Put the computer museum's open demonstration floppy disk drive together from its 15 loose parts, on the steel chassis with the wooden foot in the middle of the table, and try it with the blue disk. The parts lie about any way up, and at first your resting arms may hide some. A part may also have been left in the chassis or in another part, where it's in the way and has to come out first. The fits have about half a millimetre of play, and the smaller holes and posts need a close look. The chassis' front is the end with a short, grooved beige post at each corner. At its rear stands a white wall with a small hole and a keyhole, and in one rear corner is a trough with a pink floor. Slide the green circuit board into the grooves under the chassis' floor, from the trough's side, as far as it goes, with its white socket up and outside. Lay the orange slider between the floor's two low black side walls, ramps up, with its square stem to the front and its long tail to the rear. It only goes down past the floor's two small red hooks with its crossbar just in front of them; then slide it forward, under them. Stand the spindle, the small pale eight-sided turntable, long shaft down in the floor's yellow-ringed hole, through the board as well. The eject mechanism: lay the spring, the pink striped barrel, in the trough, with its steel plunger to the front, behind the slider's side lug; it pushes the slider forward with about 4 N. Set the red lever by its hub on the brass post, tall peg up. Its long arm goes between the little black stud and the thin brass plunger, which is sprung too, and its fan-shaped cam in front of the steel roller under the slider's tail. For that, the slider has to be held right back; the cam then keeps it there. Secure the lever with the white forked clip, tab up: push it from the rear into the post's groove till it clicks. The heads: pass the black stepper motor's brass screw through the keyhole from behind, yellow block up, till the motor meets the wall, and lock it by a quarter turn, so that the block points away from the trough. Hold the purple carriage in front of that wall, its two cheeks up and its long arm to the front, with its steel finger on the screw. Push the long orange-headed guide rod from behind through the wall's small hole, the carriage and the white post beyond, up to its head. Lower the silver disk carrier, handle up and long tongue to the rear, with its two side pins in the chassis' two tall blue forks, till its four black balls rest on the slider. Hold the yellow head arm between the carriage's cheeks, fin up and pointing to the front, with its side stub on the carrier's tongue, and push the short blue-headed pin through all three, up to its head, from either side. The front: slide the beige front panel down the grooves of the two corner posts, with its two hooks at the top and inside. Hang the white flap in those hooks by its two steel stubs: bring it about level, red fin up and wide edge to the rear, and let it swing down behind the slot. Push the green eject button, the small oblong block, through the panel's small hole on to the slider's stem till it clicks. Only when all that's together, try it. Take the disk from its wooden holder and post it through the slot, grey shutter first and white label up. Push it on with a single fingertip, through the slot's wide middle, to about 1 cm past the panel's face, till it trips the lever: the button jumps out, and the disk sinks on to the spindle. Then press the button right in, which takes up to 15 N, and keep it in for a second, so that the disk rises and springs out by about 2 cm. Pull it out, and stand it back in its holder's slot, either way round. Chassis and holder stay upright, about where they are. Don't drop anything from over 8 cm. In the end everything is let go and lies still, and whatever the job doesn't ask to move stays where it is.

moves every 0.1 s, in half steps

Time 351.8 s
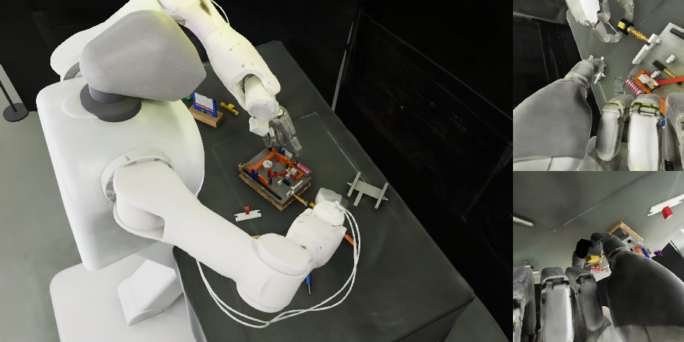C552 R544793437482594528426506433024e508706347 L530763465539562432487577562027e452672517

hold
hold
hold
hold
R499500502500504500490
R497500505500506500490
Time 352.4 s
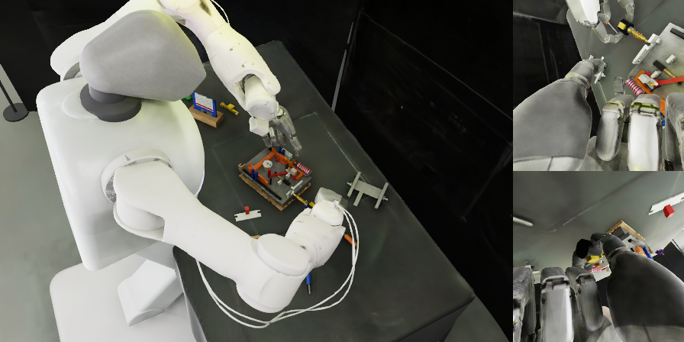C552 R543793437482594529424506435024e508706346 L530763465539562432487577562027e453671517

R497500505500506500490
R495498505
R495500505
R495500505
R495500505
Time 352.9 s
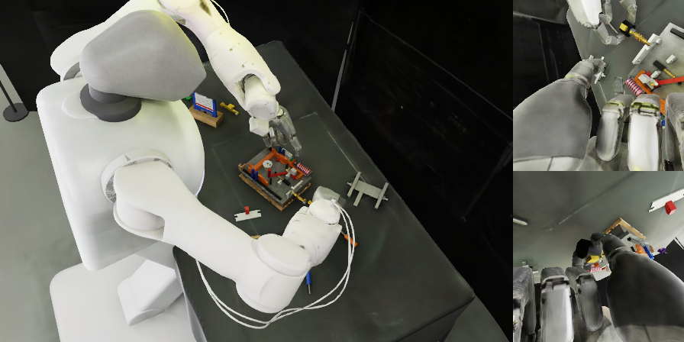C552 R542793439483594529423506436024e508706346 L530763465539562432487577562027e453671517

R495500505
R495500505
R495500505
R495500505
R495500505
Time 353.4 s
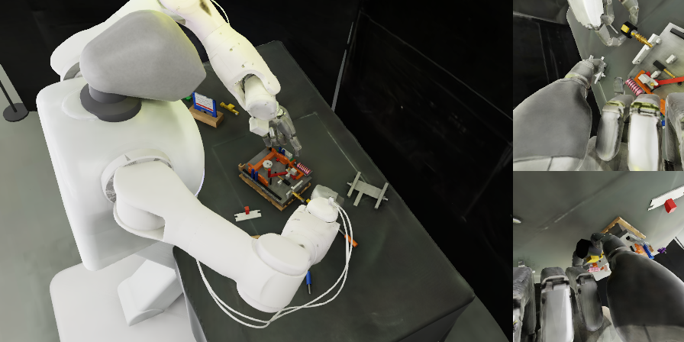C552 R541793440483594529423506437024e508706347 L530763465539562432487577562027e453671517

R495500505
R495500503
R495500503
R495500505
R495502505
